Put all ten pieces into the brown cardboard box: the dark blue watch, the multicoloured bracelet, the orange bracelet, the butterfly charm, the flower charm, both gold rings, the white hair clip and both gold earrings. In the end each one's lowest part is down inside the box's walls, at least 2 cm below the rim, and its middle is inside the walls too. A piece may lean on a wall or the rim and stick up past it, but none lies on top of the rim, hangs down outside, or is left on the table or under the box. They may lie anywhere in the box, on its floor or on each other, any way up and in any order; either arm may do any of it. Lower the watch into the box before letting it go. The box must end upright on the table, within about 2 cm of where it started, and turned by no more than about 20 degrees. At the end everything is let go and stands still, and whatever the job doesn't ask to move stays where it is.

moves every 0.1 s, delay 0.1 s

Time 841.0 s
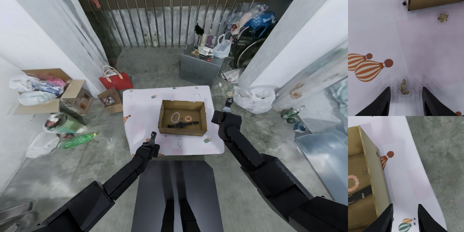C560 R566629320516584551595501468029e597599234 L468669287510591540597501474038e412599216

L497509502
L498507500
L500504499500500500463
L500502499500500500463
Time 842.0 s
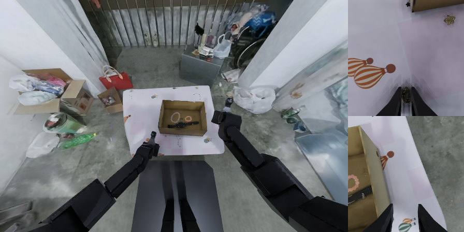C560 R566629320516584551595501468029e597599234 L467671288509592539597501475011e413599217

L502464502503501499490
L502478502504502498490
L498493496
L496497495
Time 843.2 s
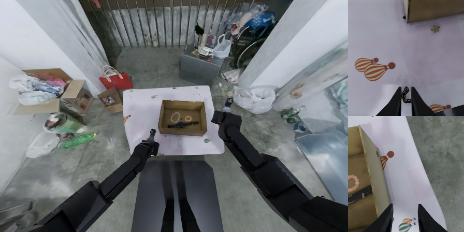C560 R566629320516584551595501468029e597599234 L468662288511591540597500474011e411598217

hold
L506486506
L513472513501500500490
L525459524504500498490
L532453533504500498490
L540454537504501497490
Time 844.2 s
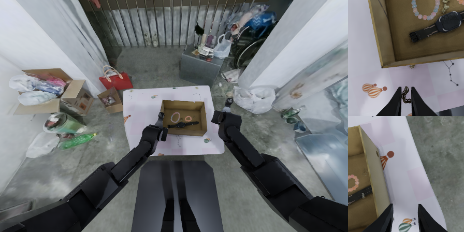C560 R566629320516584551595501468030e597599234 L482639304509591542597502474011e421602232

L531496528
L530505529501500500490
L529509527
L528515525
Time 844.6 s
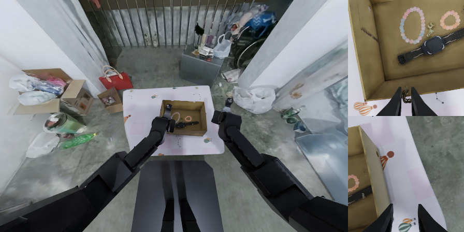C560 R566629320516584551595501468030e597599234 L492636314510590543597501475011e430604242

L527520526
L526524524
L526527521498500500490
L526528520
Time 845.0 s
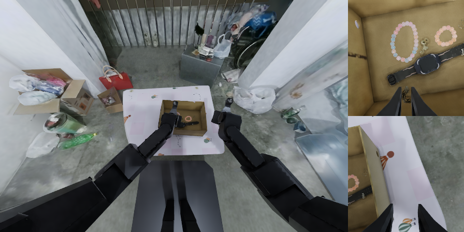C560 R566629320516584551595501468030e597599234 L500642324510589545597502475011e440604250

L525529518
L523530518498500500490
L520529517
L517527513
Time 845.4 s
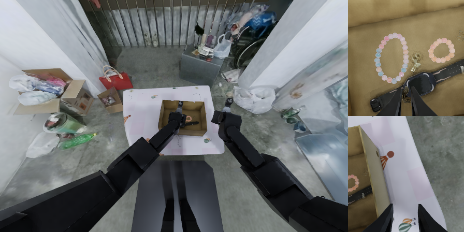C560 R566629320516584551595501468030e597599234 L508652331510588547597502474011e448604255

L513521511
L511516510
L511514508
L510512506
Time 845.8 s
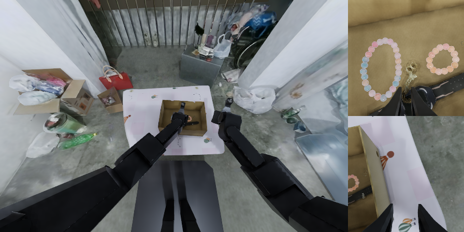C560 R566629320516584551595501468030e597599234 L512660335509588546597503474011e454602260

L509509505e507493514
L508507505e505493514
L507505506
L506507504
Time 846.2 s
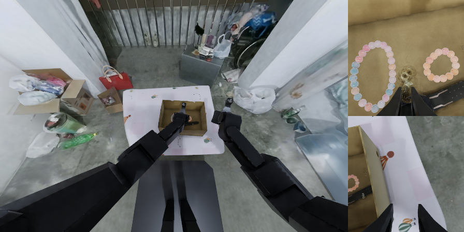C560 R566629320516584551595501468030e597599234 L514663337510589545597502475011e456601263

L509508502499501499490
L511504502
L508501502499500500518
L508499502499500500518e504495508
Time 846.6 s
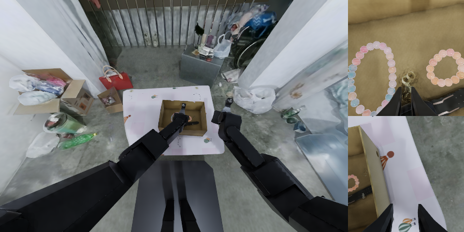C560 R566629320516584551595501468030e597599234 L514666337510589545597502474012e457600264

L509498502500500499516e504495508
L507497503
L504499501
L503500501
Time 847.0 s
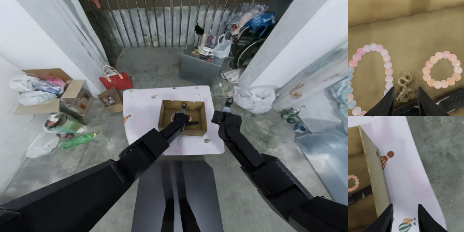C560 R566629320516584551595501468030e597599234 L515665338510588546597502474027e458600265

L504499501
L504499500
L504498500
L502500499
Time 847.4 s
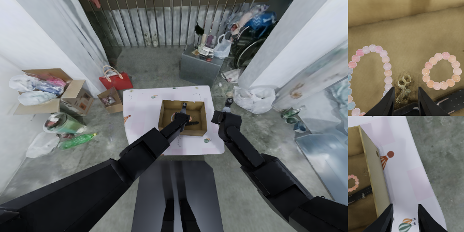C560 R566629320516584551595501468030e597599234 L516665338510589545597502474027e458599266

hold
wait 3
L497484496500499500500
L494468491500498500500
L494450487506499498500
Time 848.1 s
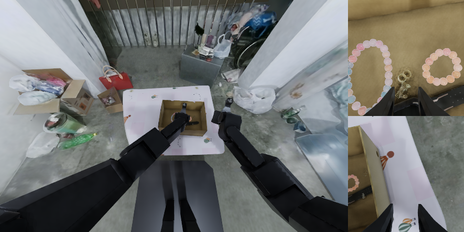C560 R566629320516584551595501468030e597599234 L516663337509590543597502476027e457600265

L484451478506498498500
L480458468506498498506
L482458465508498498506
L485466464507498497500
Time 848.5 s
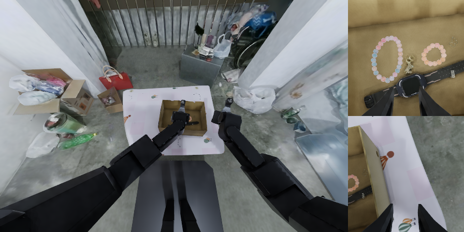C560 R566629320516584551595501468030e597599234 L511646329507587549598503481031e448603258

L485475464507499497500
L483482467506499499500
L480489465505499499500
L479492465507498498500
